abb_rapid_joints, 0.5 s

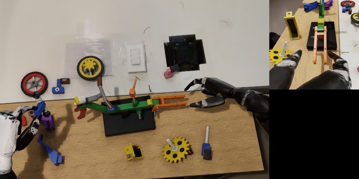R joints -42 -53 40 11 26 0 27, 461 -194 140, -16 88 -44, 99 13 -9, 49, tips 17 81 171, 14 143 190, 6 91 124, -8 97 116, -31 110 118. L joints -13 36 8 -32 20 7 -7, 414 229 304, 60 -76 -23, 58 21 79, 15, tips -11 101 162, -12 142 168, -3 110 116, 11 112 111, 35 114 109. Camera 139 15 1118, 35 -4 -94, -12 -99 0
T_ROB_R: MoveAbsJ [-41.7,-53.2,39.7,11.2,26.1,0.2,27.4], vmax, fine, tool0;
T_ROB_R: g_MoveTo 48.8;
T_ROB_R: Set_thumb [16.7,80.6,171.4];
T_ROB_R: Set_index [14.5,142.7,190.0];
T_ROB_R: Set_middle [6.2,91.4,123.9];
T_ROB_R: Set_ring [-8.5,96.9,116.3];
T_ROB_R: Set_little [-30.5,110.3,118.3];
T_ROB_L: MoveAbsJ [-13.2,36.0,7.7,-31.9,19.9,7.5,-7.3], vmax, fine, tool0;
T_ROB_L: g_MoveTo 15.0;
T_ROB_L: Set_thumb [-11.1,100.6,161.7];
T_ROB_L: Set_index [-12.1,141.8,168.4];
T_ROB_L: Set_middle [-3.3,110.4,115.7];
T_ROB_L: Set_ring [10.9,112.1,111.1];
T_ROB_L: Set_little [34.5,113.6,109.3];

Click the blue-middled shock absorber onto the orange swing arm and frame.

T_ROB_R: MoveAbsJ [-41.5,-53.5,41.7,3.4,19.1,8.3,20.0], vmax, fine, tool0;
T_ROB_R: g_MoveTo 55.7;
T_ROB_R: Set_thumb [16.7,80.8,171.4];
T_ROB_R: Set_index [14.5,142.3,190.0];
T_ROB_L: g_MoveTo 0.0;
T_ROB_L: Set_thumb [-11.2,100.3,161.8];
